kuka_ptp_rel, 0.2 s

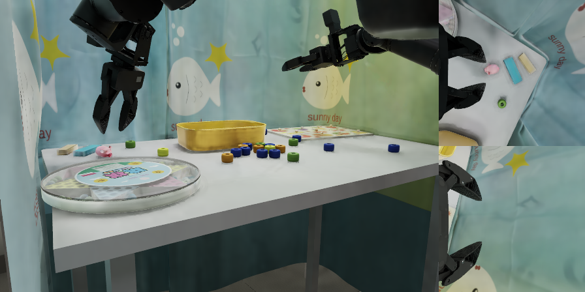R joints -1 -9 -1 -119 -9 41 7, 591 -225 219, 94 15 -29, 16 -99 -1, 92. L joints -24 42 -9 -80 98 61 61, 507 419 71, 35 15 -92, 40 -92 1, 48. Camera -363 626 194, 84 -50 -19, -51 -86 0

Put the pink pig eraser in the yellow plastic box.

L: PTP_REL {A1 -0.35, A2 -0.09, A3 -0.12, A4 1.04, A5 -0.25, A6 -0.11, A7 -0.17}
L: GRIP(48.1)
